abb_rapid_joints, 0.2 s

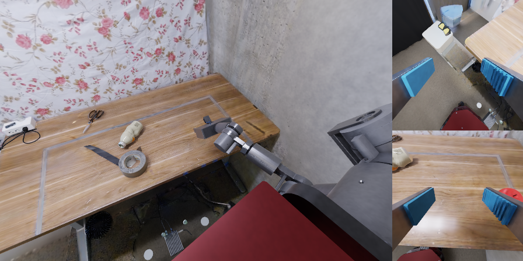R joints 116 -83 77 69 -8 -49 -154, 524 -463 153, 73 -13 -67, -16 -99 1, 74. L joints -98 -80 121 -95 24 83 -70, 477 456 158, 49 39 -78, 62 -79 0, 73. Torso joints 388. Base. Head -38 48. Camera 44 -49 827, 53 -41 -74, -61 -79 0
T_ROB_R: MoveAbsJ [115.5,-83.3,76.7,69.4,-8.0,-49.0,-154.0], vmax, fine, tool0;
T_ROB_R: g_MoveTo 74.0;
T_ROB_L: MoveAbsJ [-98.3,-80.1,121.3,-94.6,23.6,83.0,-70.1], vmax, fine, tool0;
T_ROB_L: g_MoveTo 72.9;
Set_torso [388.0];
Set_base [0.0,0.0,0.0];
Set_head [-38.0,47.9];

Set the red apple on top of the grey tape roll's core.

T_ROB_R: MoveAbsJ [117.4,-79.1,82.3,59.6,-8.5,-44.5,-149.6], vmax, fine, tool0;
T_ROB_L: g_MoveTo 73.9;
Set_base [0.0,-0.2,0.0];
